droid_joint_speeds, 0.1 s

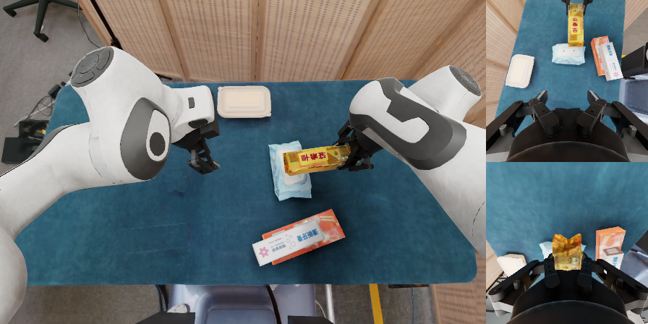R joints 8 11 -17 -125 29 127 7, 532 -263 170, -3 34 -94, -98 -17 -3, 47. L joints -29 -7 15 -133 -24 134 35, 499 69 275, 8 -35 -93, -98 -19 -1, 85. Camera 242 -20 848, 36 3 -93, 3 -100 -2

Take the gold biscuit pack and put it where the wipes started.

[-0.40, 0.34, -0.14, 0.26, 0.04, -0.17, -0.56, 0.92, 0.07, -0.10, 0.05, -0.05, 0.05, -0.07, 0.06, 0.00]
